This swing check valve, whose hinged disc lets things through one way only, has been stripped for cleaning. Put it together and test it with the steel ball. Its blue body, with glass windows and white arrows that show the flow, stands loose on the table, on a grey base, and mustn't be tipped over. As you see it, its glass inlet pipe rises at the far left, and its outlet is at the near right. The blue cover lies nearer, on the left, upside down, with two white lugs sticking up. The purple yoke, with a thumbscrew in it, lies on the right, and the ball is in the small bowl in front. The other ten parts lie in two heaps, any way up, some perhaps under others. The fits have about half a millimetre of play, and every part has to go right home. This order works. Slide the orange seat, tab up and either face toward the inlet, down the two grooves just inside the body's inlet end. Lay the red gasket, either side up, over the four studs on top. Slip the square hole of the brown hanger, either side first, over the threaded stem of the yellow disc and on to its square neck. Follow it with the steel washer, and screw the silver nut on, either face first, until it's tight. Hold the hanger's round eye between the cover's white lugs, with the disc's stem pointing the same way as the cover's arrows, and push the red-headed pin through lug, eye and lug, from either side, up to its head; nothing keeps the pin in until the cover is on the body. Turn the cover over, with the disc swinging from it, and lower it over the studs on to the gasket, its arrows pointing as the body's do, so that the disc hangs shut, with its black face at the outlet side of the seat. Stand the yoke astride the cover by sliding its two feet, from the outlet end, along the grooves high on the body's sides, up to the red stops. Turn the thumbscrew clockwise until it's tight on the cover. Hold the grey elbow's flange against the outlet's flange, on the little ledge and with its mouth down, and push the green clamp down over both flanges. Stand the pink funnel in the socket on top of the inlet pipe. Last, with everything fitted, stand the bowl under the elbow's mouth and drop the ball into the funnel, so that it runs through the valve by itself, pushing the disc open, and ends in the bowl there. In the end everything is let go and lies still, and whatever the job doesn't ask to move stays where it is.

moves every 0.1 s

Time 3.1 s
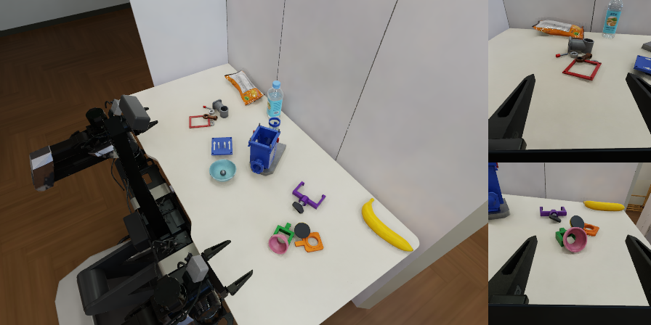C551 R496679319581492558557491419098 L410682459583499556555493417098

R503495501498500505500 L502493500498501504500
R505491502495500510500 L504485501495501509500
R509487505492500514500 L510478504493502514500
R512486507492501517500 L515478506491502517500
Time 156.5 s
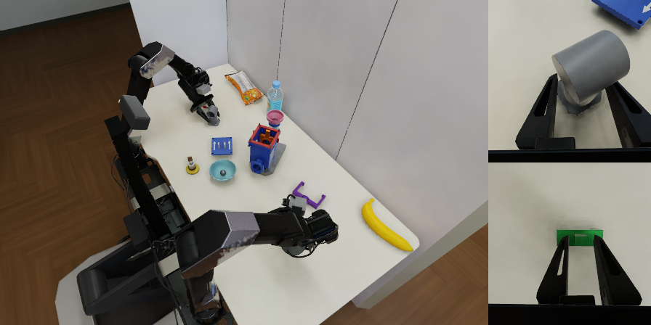C551 R532693340513586550597500476028 L467702474563550441432499427050

R500507503
R500504501
R500503500
R500502500
R500502500
R500502500
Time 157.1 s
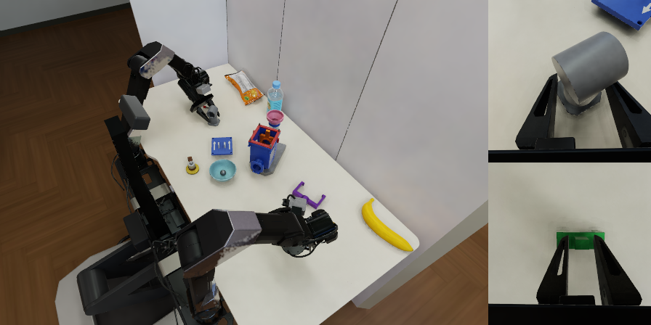C551 R532694341512586550597500476028 L467701474563550441432499427050

hold
hold
hold
hold
R500500500500501500471 L500501500500500500460
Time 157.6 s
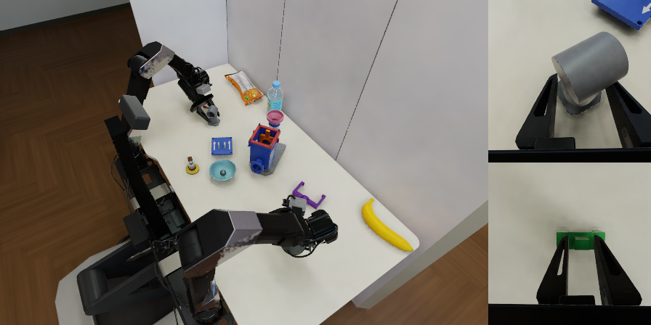C551 R532695341512586549597500476028 L467701474563550441432499427050

R500500500500501500471 L500500500500500500460
R500500500500500500486 L500500500500500500464
R499500500500500500487 L500500500500500500464
R499500500500500500487 L500500500500500500464
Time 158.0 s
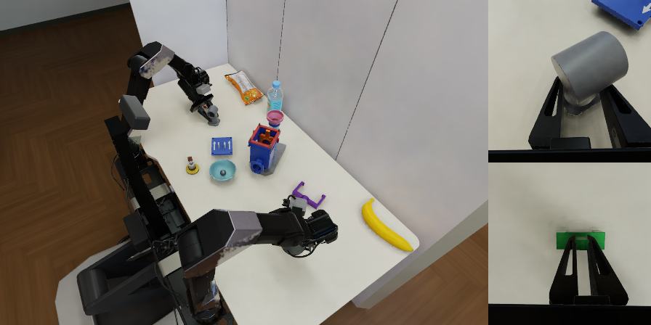C551 R532695341513586549597500475014 L467701474563550441432500427036

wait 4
L500488499501501500490
L500475498
L501465495505502499490
L500463491507503499490
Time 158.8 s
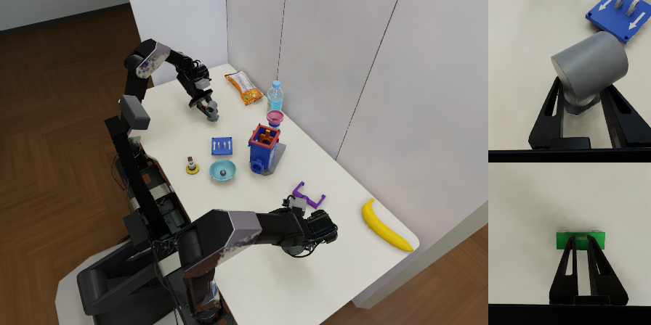C551 R532695341513586549597500475014 L467693473561552441430500428036

L499465488506503498490
L498467485507504498490
L497468481509505499490
L497467479510505498490
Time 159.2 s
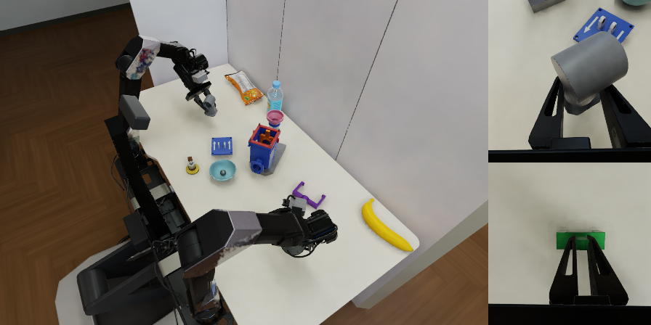C551 R532695341513586549597500475014 L466681466558557442427507433036

L495469477511506498490
L493471474511507498490
L493473474511506498490
L491474473512506497490
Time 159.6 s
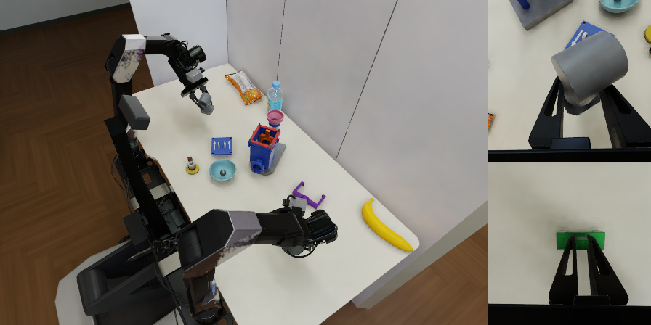C551 R532695341513586549597500475014 L464672458555564446422516439036

L489475471513508497490
L490479475511507497490
L489481475512507496490
L487482473515507497490
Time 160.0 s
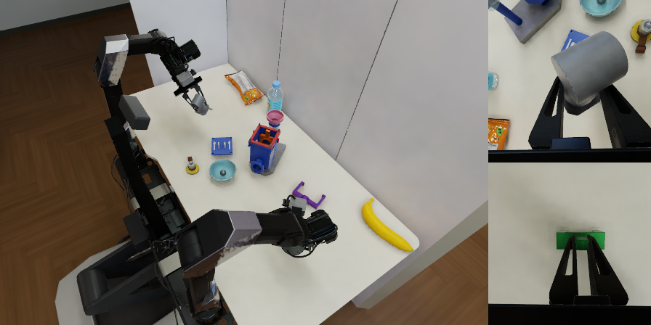C551 R532695341513586549597500475014 L460664447551573454417529452036

L490484479510506497490
L490485480511506495490
L489487479515507495490
L489486474516509494490
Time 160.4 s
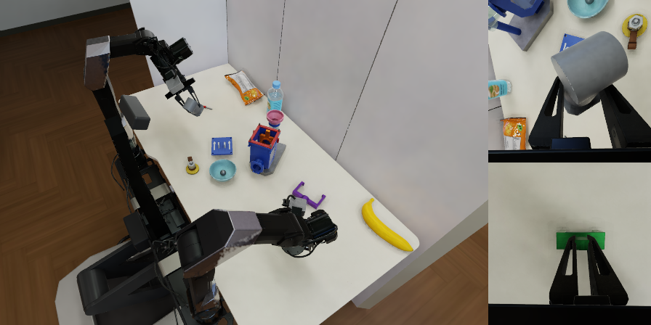C551 R532695341513586549597500475014 L456659439551578464415540466036

L490488476516508493490
L495489479516507492490
L498490480516507492490
L507494481516507492490
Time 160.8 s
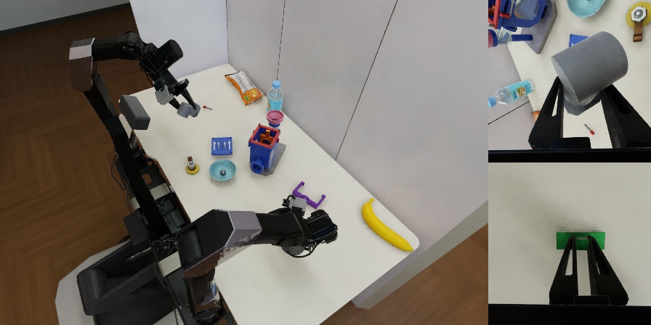C551 R532695341513586549597500475014 L455656432556580479417554485036

L514497481516506492490
L522500479515504491490
L528502476514504490490
L520504483509503495490
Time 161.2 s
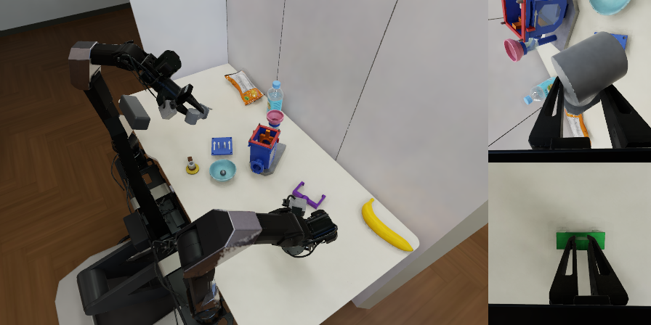C551 R532695341513586549597500475014 L463654425566575492425566501036

R502492504 L520507483507502496490
R503484509499501500490 L527507481508500494490
R505480511 L530509477508501494490
R506479519499500498490 L529513477507501495490
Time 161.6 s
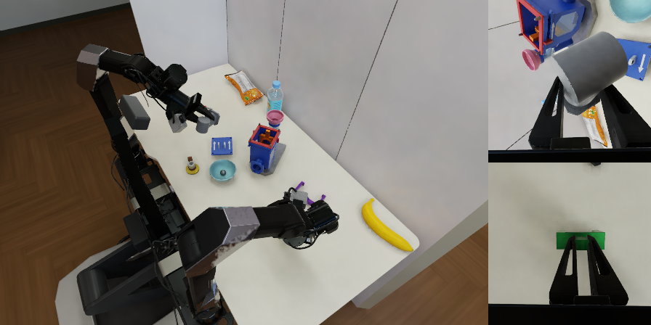C551 R532690344512587548596501473014 L473656418573568500432573508036

R505480526498502499490 L529515477507500495490
R505480530498501499490 L528516477507499495490
R502481532499501499490 L527519476506499495490
R501483534 L526521475505499495490
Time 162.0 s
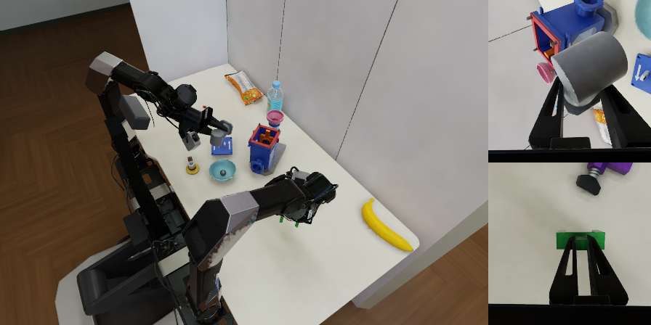C551 R533683355514588545595501469014 L484660409579561507439578513036

R499485533500501498490 L525521476505499496490
R497486533 L524524477505499496490
R494486534500501498490 L524526478504499495490
R494486534500502498490 L522527478504499496490
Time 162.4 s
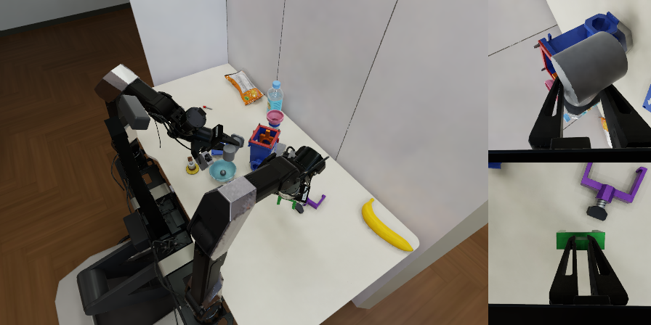C551 R531678368516589543594500466014 L493667401584554512445582516036

R491487534501502499490 L521529480504498496490
R489487534502501499490 L521532481504499496490
R489488532502501498490 L519534482504499497490
R488489529502501498490 L516533486503499498490
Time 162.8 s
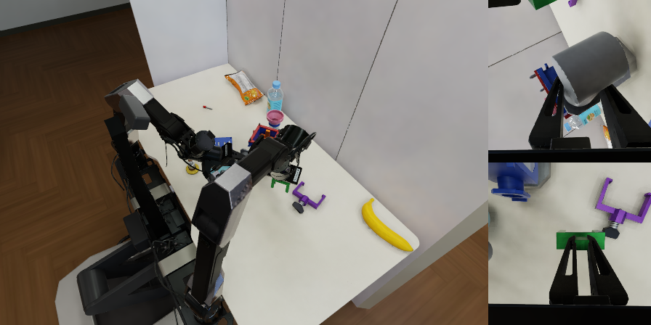C551 R527674380518588544593500462014 L501677394587547515451585517036

R488491524502501498490 L513529490503500498490
R490492520 L511525494503500498490
R492493516502501499490 L509520495
R495494512 L506515496
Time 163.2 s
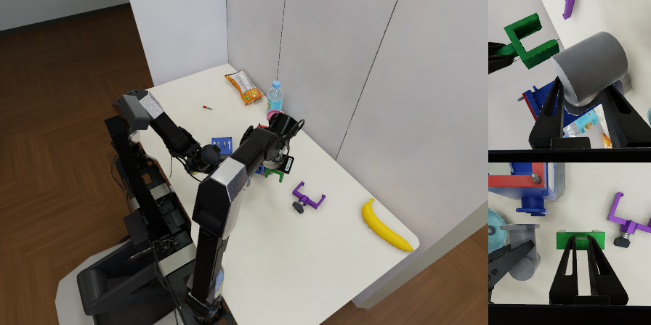C551 R523672387520587545592500460014 L504685391588545516453586519036

R496495509 L505512499
R497495508 L504510502501500499490
R497496508501501499490 L504510503
R497496508 L504511503
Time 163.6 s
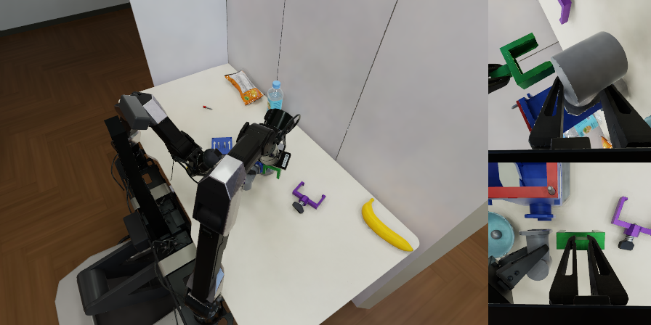C551 R521671389520587545591500460014 L505688390589544516454586519036

R496496507 L504510502501501500490
R497496507502500499490 L505509504
R498496506 L504508505
R500497503 L503505504
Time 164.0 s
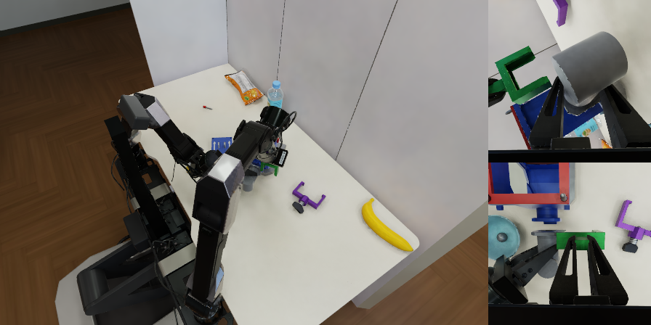C551 R519670391520586546591500460014 L506691391589544515454586520036

R501498502 L502503502
R502498501 L502502502
R502498501 L501502502
R501498501 L501502502
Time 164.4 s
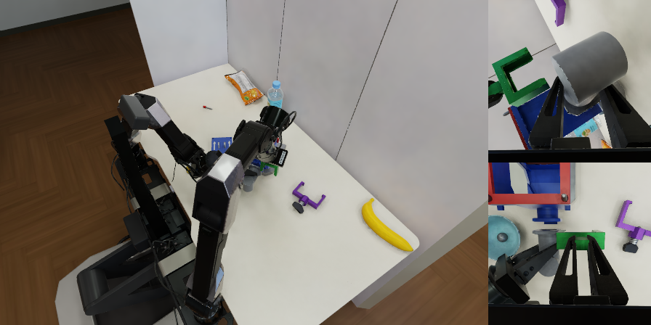C551 R519670391520586546591500460014 L507691391589544515454586521036

R501498501
R501498501
hold
hold
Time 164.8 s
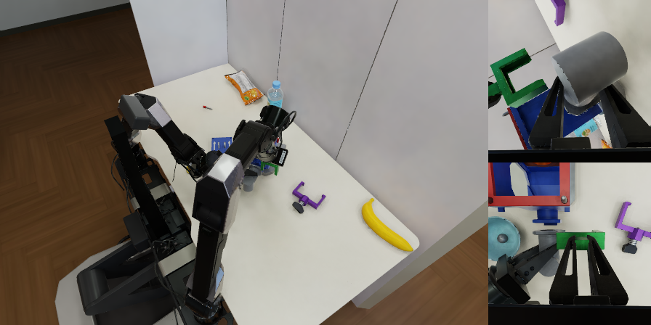C551 R519670392521586547591500460014 L507691391589544516454586521036

hold
hold
L501500503
L502500506
L502499507500500499490
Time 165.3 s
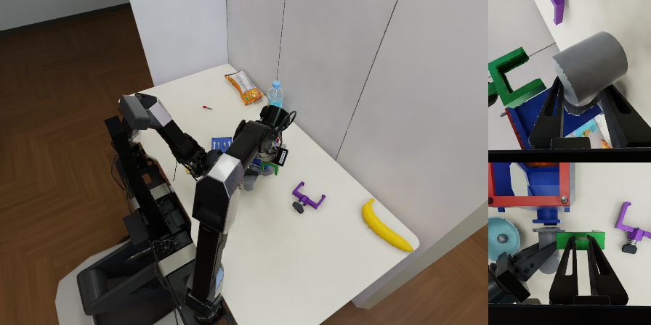C551 R519670392521586547591500459014 L507692393589544516454586521036

L502499506
L502501505
L502502504
L501504502
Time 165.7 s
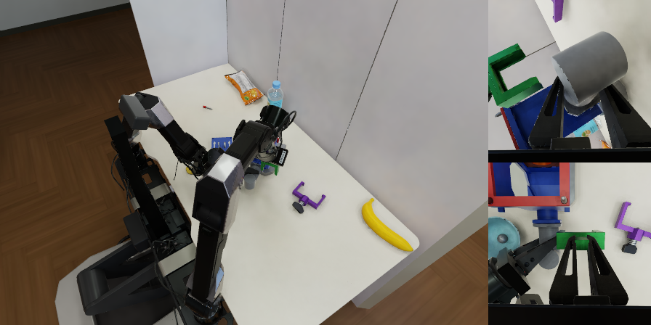C551 R519670392521586547591500459014 L508692394589543515455587521036

L500503502
hold
hold
L500502501
L500501501
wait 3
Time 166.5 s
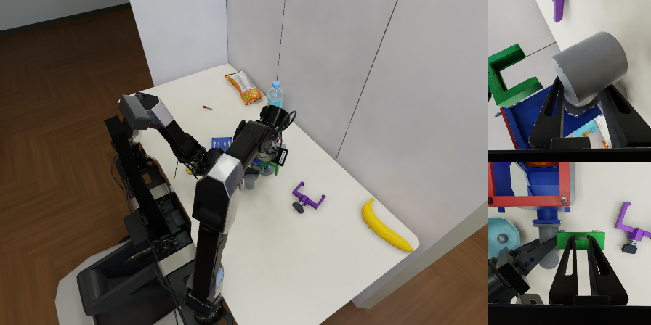C551 R519670392521586547591500459014 L508692394589543515455587521036

R493501506 L499500501
R487502513 L499499501
R489502511
R490502510
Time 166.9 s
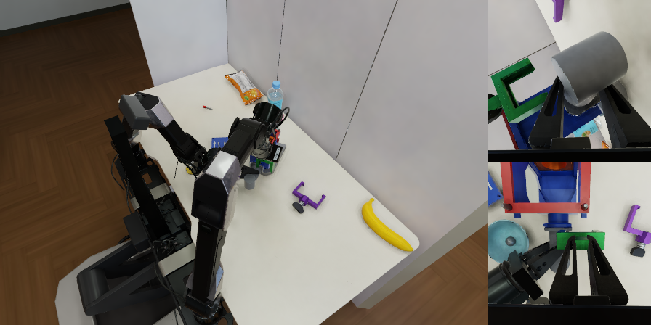C551 R516670395521586547591500459014 L508692394589543515455587521036

R490502510
R488501510
R490502509
R494501506
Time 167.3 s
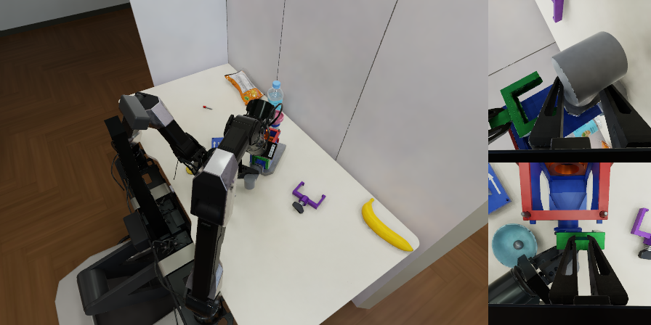C551 R512670399521586547591500459014 L508692394589543515455587521036

R495501505
R495501504
R494501505
R494501505
